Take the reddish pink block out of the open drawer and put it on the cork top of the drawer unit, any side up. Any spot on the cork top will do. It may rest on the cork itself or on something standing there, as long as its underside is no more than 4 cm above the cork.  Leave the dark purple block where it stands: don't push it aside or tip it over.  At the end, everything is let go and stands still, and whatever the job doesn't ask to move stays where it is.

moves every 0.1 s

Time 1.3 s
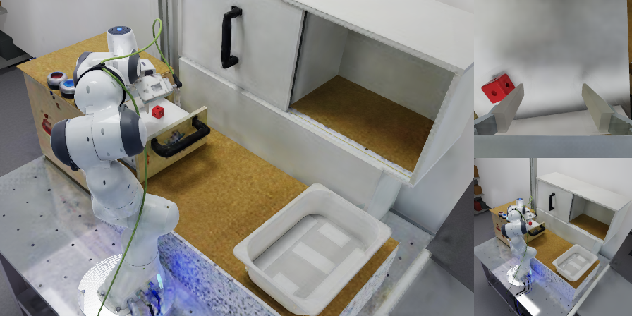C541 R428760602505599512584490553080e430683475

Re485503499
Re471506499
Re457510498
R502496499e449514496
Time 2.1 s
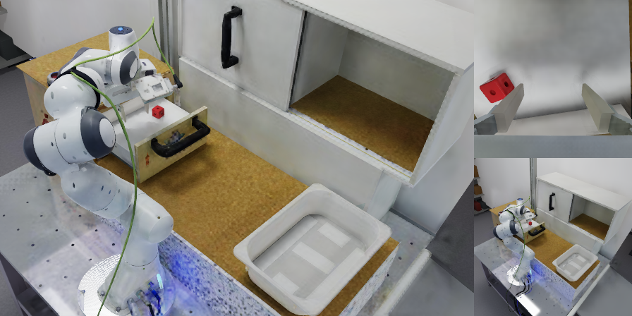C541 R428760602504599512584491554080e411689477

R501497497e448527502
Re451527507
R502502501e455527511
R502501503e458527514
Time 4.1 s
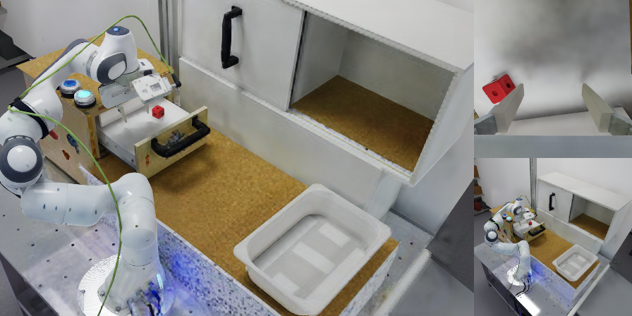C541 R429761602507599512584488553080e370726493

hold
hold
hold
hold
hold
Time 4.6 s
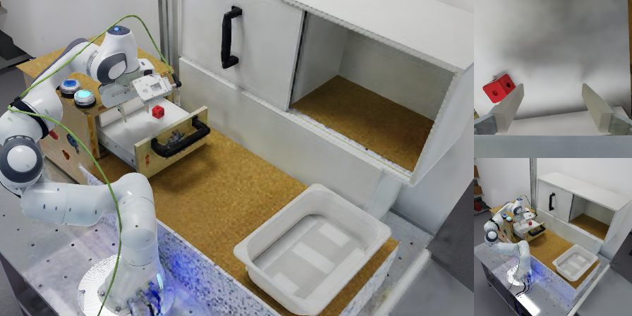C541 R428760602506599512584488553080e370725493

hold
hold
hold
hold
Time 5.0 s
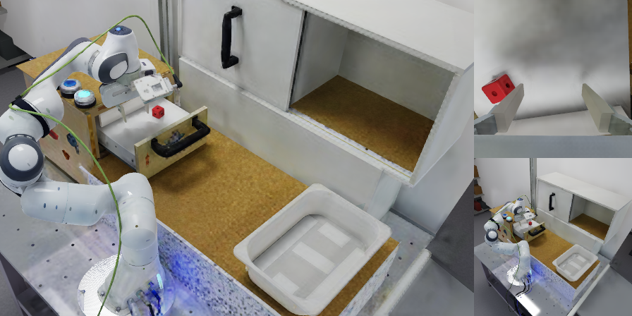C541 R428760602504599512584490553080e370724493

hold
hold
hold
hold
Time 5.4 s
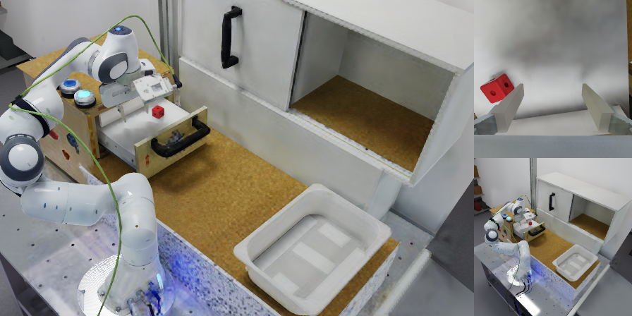C541 R428760602504599512584490554080e370724493

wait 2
R502500501
R502500501
R503493501500497500500
R503486501499493501500
R507484505499489502500
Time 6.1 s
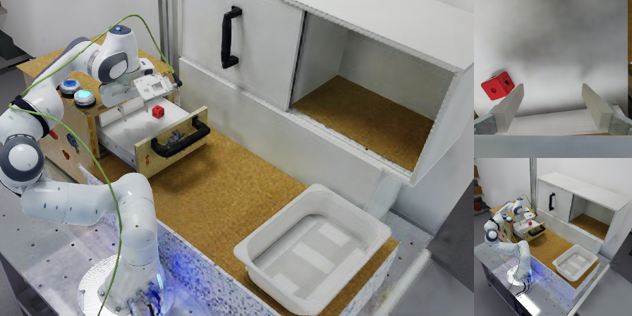C541 R428759602504599513582490557080e371723493

R511483508498487503500
R517488512497486504500
R522492514496486503500
R524495516495486503500
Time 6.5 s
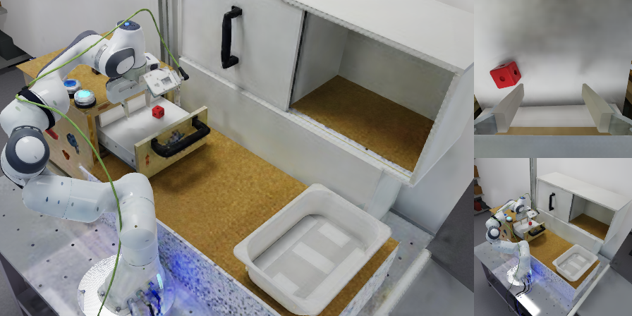C541 R431756605498599514574493567080e375717496

R524498517495486502500
R522499518495486502500
R521500518496486501500
R520499517496486501500
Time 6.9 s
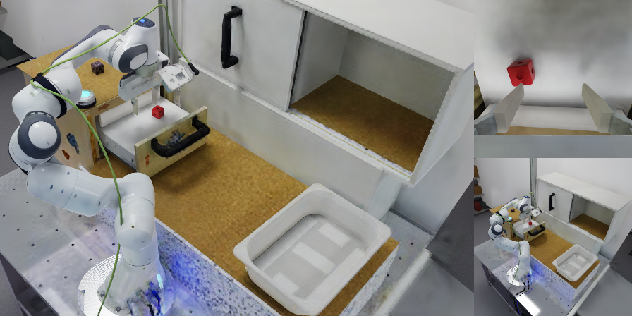C541 R436757609492599511565496576080e380711502

R520499517496486501500
R516498512496489500500
R515498511496490500500
R513498510497491500500
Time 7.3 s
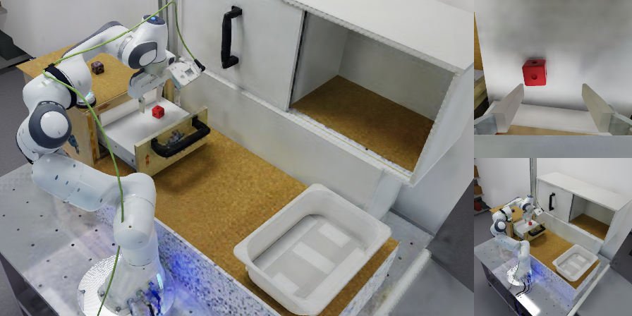C541 R440757613489599509556499583080e385706506

R513498509497491499500
R512498508497492499500
R512498508497495498500
R513499508497497498500
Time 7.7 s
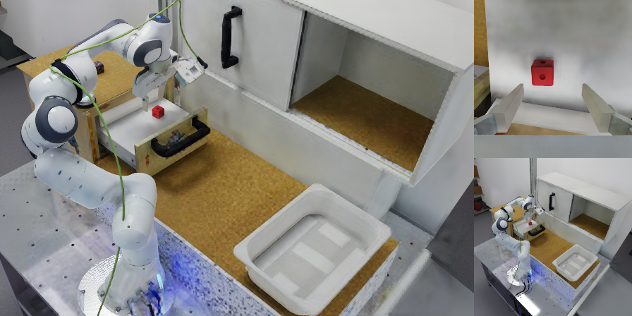C541 R442757615487599508552500586080e388704509

R513499508497498498500
R512499506497498498500
R510499504497498498500
R508498502498498498500
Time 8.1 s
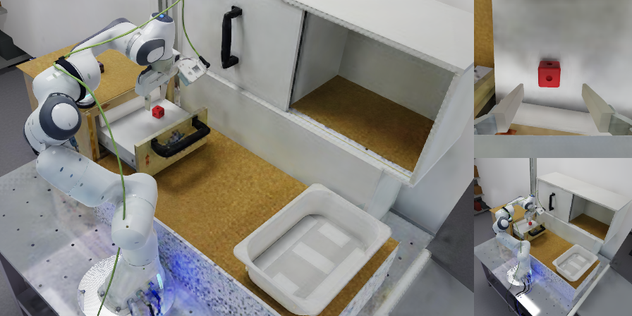C541 R443757617487599508551500586080e390703511

R507498501498498497500
R506498501498498497500
R506499500497498497500
R505499501498499498500
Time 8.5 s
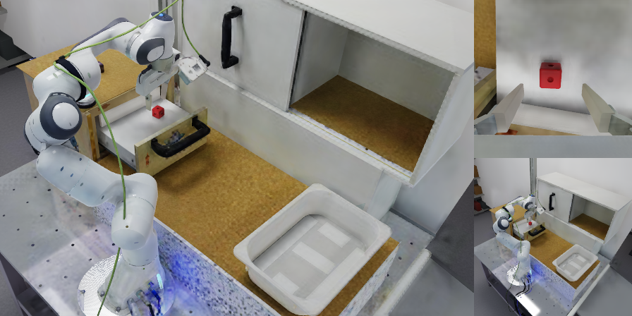C541 R444757617489599507550500586080e390703511

R504499501
R502500500
hold
hold
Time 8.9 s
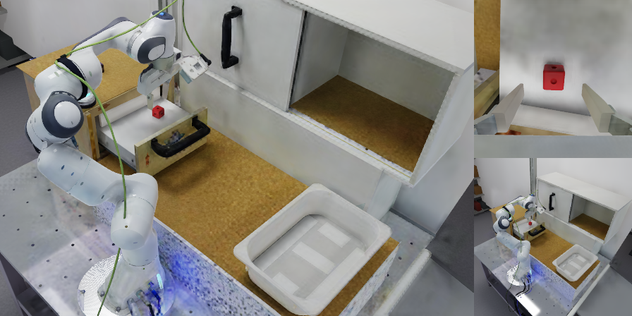C541 R445757617489599506550500586080e391702512

R499500498
R498500498
R498500498
R499500498
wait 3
R499509499500501500500
R499516499500503499500
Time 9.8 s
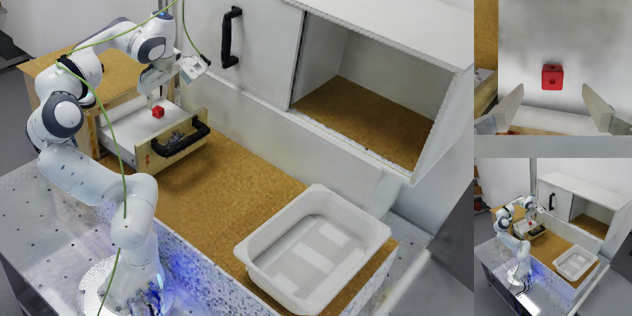C541 R445757617489599505550501587080e391702512

R499522499500504499500
R500523499500504499500
R501522501501506498500
R502519502502507498500
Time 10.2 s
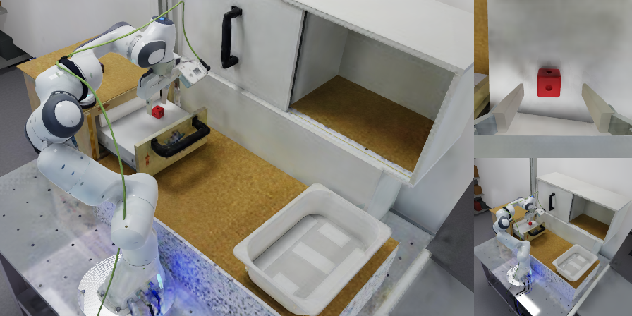C541 R445762616488599503550504586080e391703512

R502517503503507498500
R501516503503508498500
R500513504503507498500
R500513504504506498500
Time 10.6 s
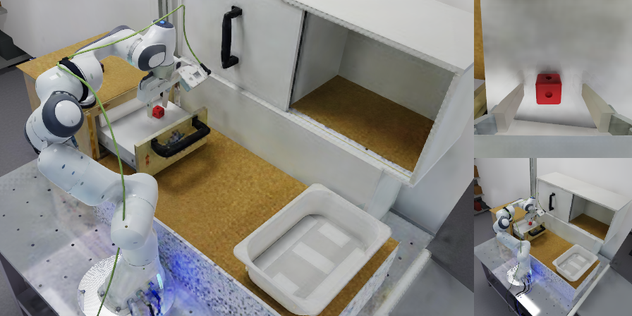C541 R445765616489599502553504585080e390703513

R500514505504505498500
R500513504504505498500
R499511504504505498460
R499508505504505498460
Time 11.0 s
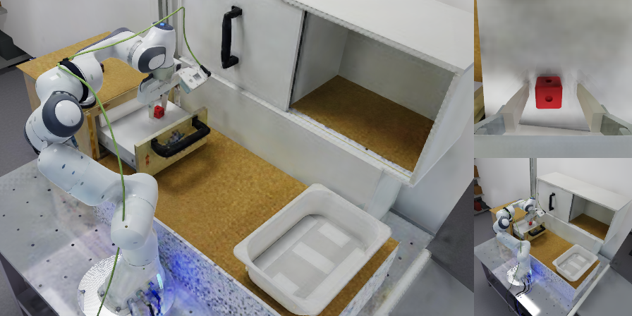C541 R445767615489599502553504585056e390703513

R499507505505505498460
R499506505505505498460
R499506505505505498466
R499506503504504498467
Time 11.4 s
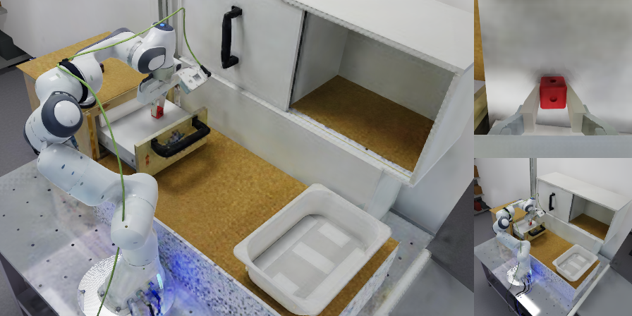C541 R445767617489599504554503584033e390704513

R499506501503503498467
R499506500502502498467
R499506500
R499506500
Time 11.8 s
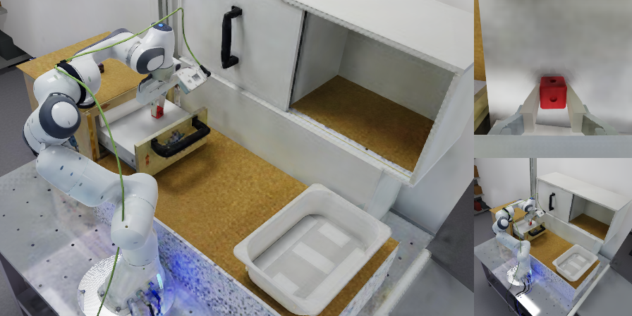C541 R445767617490599505555501583033e388705512

R499506500
R499506500
R499506500
R499506500
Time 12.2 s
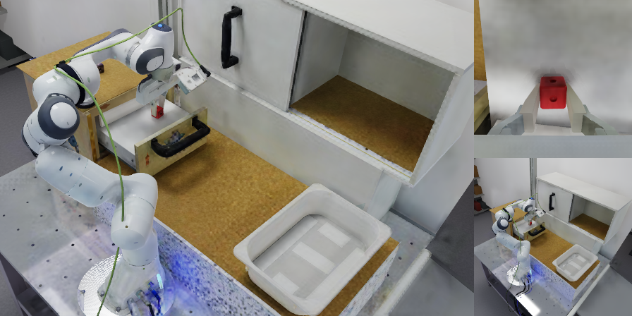C541 R445767617491599505555501583033e388705512

R499506500
R499506500
R499485500
R498464499
R496444498501502500490
R493428497
R491423495499502498490
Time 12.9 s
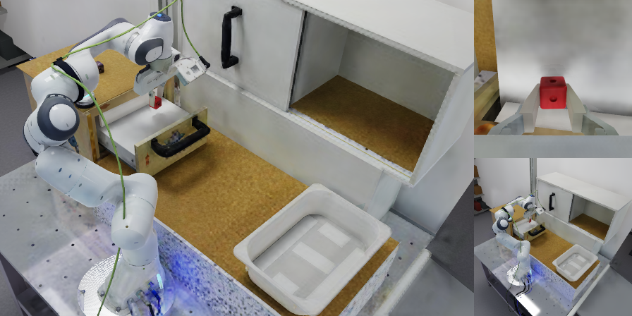C541 R443754617489599509557499582033e389704511

R490425493498502497490
R492438492497501498490
R494449492497501498490
R499467493497500499490
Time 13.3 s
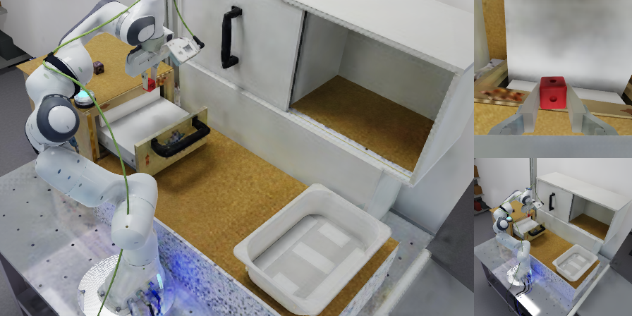C541 R439737617492599510557497582033e390703510

R504480493497500500490
R507488494496500501490
R508492493496501501490
R508492494496501501490
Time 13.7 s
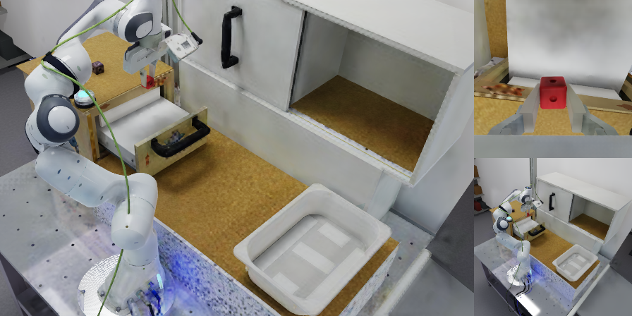C541 R438735617492599510558496582033e390702510

R508492494496500501490
R506492496497500501490
R504493499
R502495500
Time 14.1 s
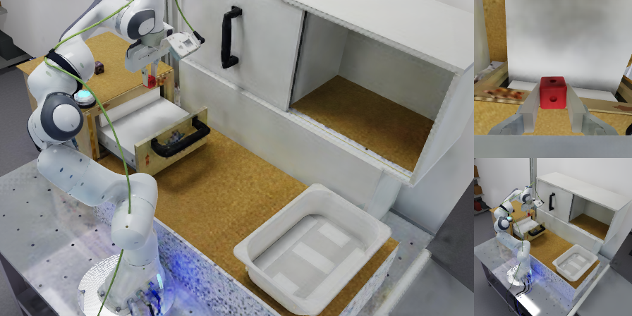C541 R440733615492599507558499582033e392700510

R501498501
hold
R499503501
R499504501
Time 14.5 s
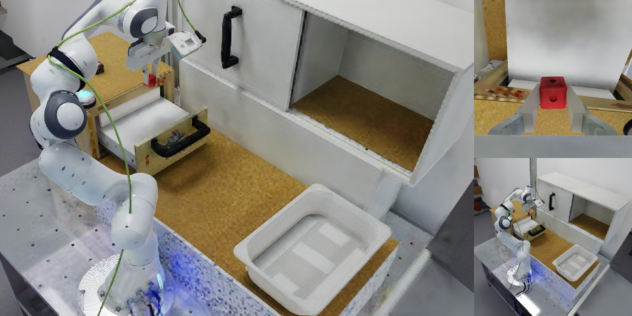C541 R440732615490599507557500582033e394699510

R499503500
hold
R502501500
R502500500
R502500500
R502500500
R502500500
hold
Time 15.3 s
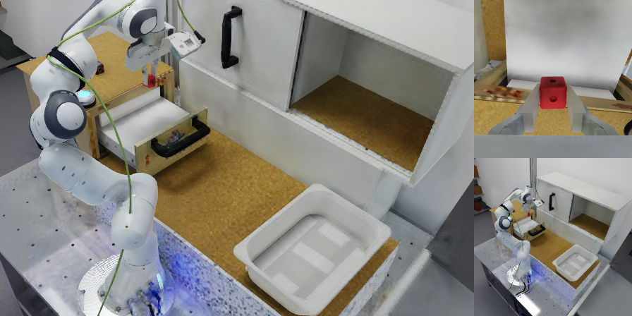C541 R440733615491599506558500582033e394699511

hold
hold
hold
hold
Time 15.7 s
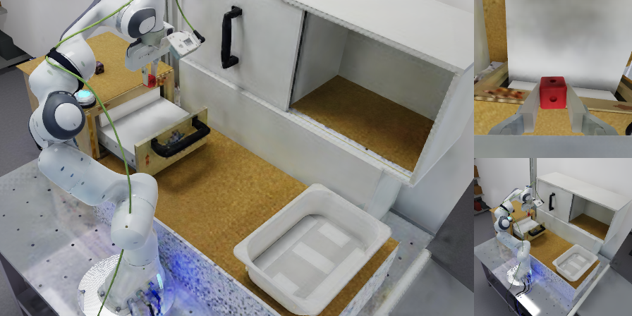C541 R440733615492600506558499581033e393700511

hold
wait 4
R485500504
R471499508
R466498509
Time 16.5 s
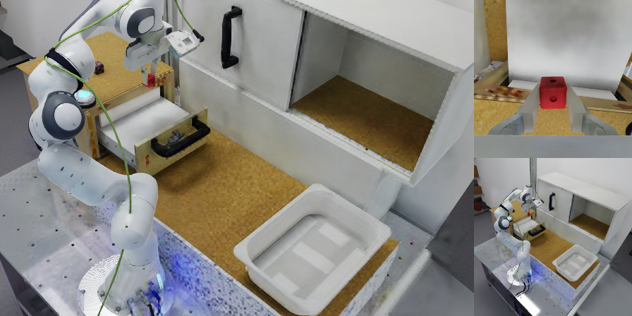C541 R439733616493600507558499582033e393700511

R454497512
R448495513
R453495511
R451495511
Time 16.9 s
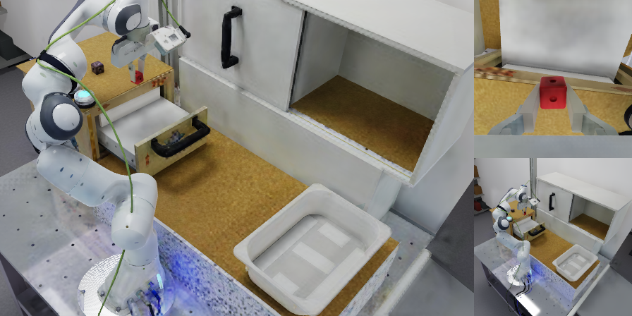C541 R428732620494600507557498582033e391702510

R450494511
R456494509500500503490
R458500508
R462505507500500503490
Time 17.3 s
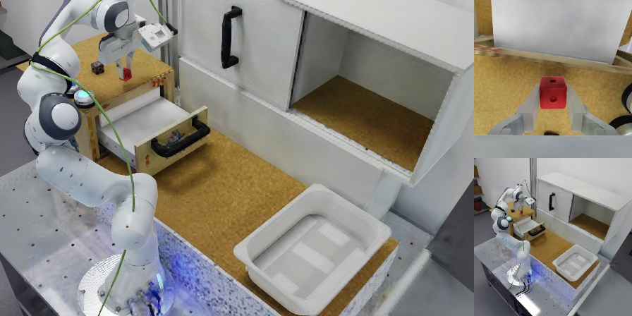C541 R417732623495600507556497583033e389703511

R465509506500501503490
R470509505500501503490
R476509504501501503490
R481509504501501503490
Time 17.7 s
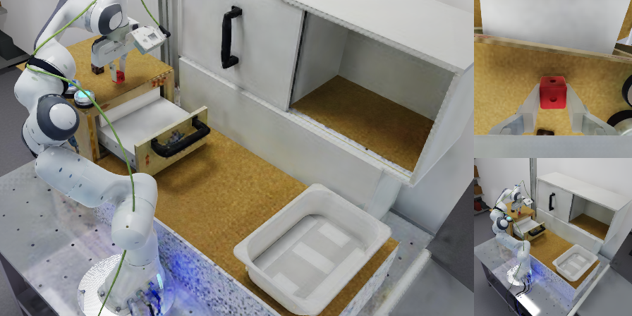C541 R412736624494600505556499583033e388705511

R485508504502501503490
R487509503502502503490
R488509503502502503490
R489510502502502503490
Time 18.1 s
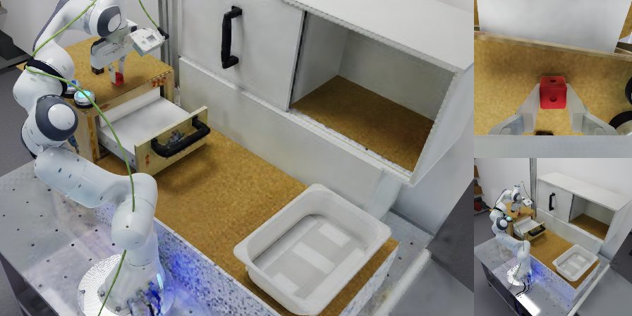C541 R411738624495600505556499583033e387706511

R489511502502501503490
R488509501502501503490
R488506501502501503490
R489504501502501503490
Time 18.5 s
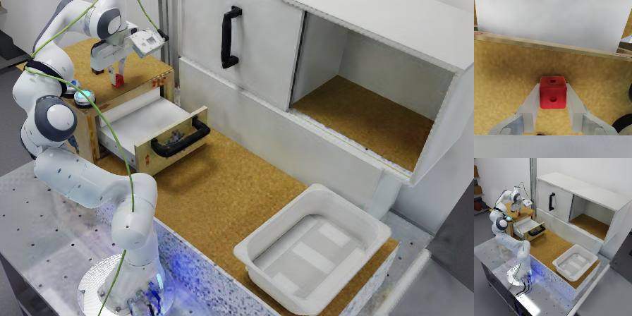C541 R411740624495600505556499583033e386706511

R489504501502501503490
R489504500502501503490
R489504501502501503490
R490504500501501503490
R492504499
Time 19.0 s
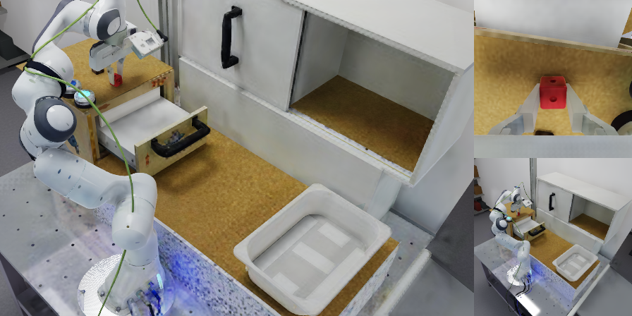C541 R409740625493599507557498582033e386706510

R495504498
R497504498
R497504498499500501527
R497504498499500501527
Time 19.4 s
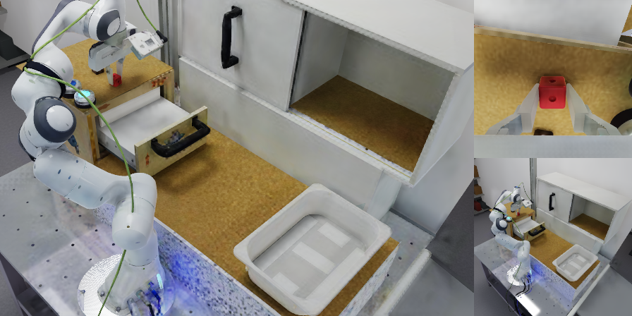C541 R408740625492599507557499582046e386706510

R498503498499500500523
R500499499500500499505
R502496501
R502494502
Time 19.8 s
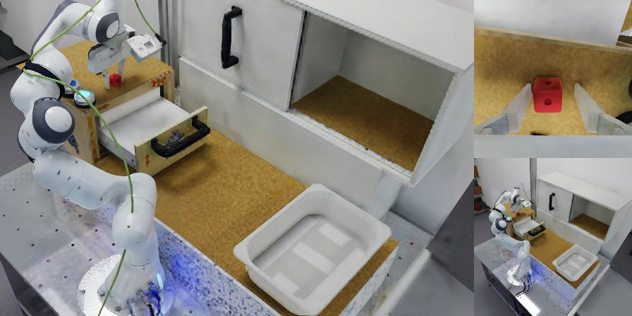C541 R407742624492599506557499582059e385707509

R502494502
R503477500500500500520
R504460499500500500520
R505446497500500500511
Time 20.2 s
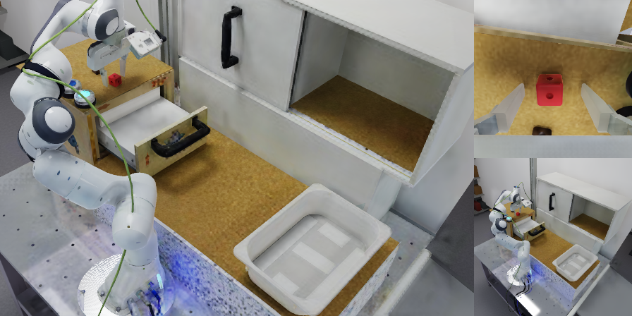C541 R407737625493599509557497582078e386706510

R506438495
R507452496497499501500
R508469497496499501500
R509484497496499501500
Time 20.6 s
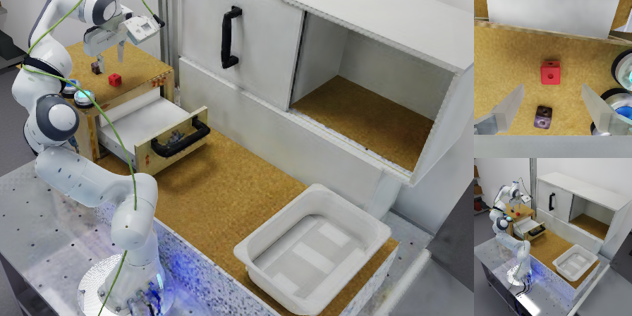C541 R407725624493599511557495582079e389704512

R508493496495499501500
R507496496495499500500
R506496496495499500500
R505495498497499501500
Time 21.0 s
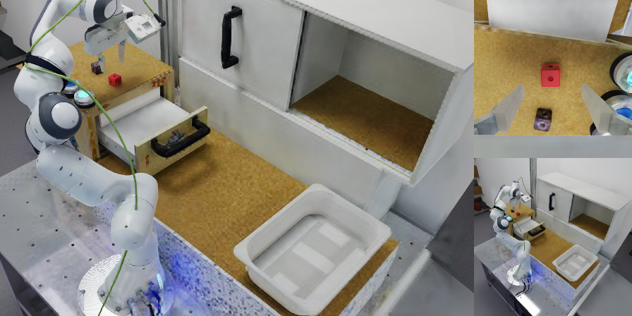C541 R408725624494599508557497582079e390703512

R504494499
R503495498
R502497498
hold
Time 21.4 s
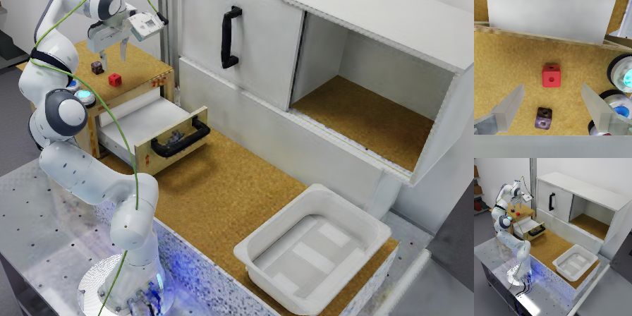C541 R410722623491599507557499582079e393701513

R498502500
R498504500
R498503500
R500502500
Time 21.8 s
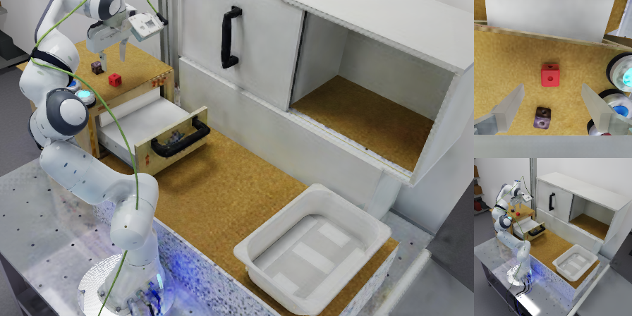C541 R409723623491599506556500583079e393700513

hold
hold
hold
hold
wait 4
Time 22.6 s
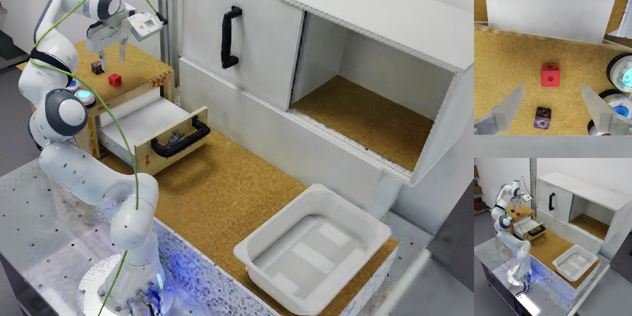C541 R409723623492599507557499582079e393701513

R501502500
R500502500
R500502500
hold
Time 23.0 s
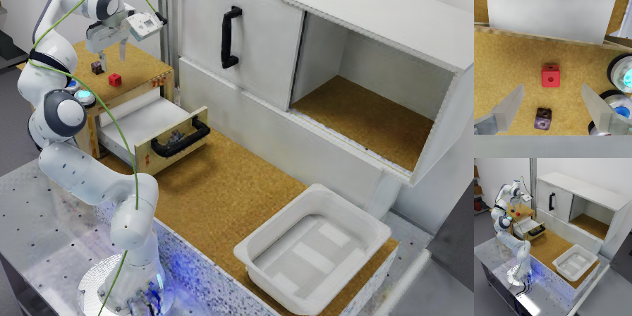C541 R409723623493599507557499582079e392701513

hold
hold
hold
hold
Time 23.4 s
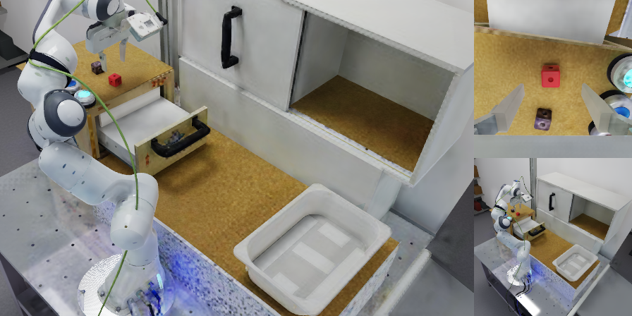C541 R409723623493599507557499582079e392701513

done
